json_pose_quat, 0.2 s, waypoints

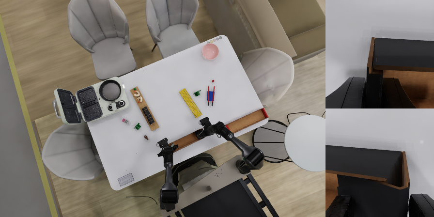R 315 -125 60, 0 32 -95, 3 -95 -32, 44. L 309 150 40, 0 -1 -100, 2 -100 1, 8. Camera 401 135 1497, 13 -5 -99, -42 -91 -1
{"right": {"position": [0.315, -0.125, 0.060], "rotation": [0.160, -0.987, -0.013, 0.000], "gripper": 0.044}, "left": {"position": [0.309, 0.150, 0.040], "rotation": [0.004, 1.000, 0.008, -0.001], "gripper": 0.008}}

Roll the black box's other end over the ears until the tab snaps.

{"right": {"position": [0.317, -0.118, 0.058], "rotation": [0.097, -0.995, -0.008, -0.004], "gripper": 0.038}, "left": {"rotation": [0.004, 1.000, 0.009, -0.001], "gripper": 0.000}}
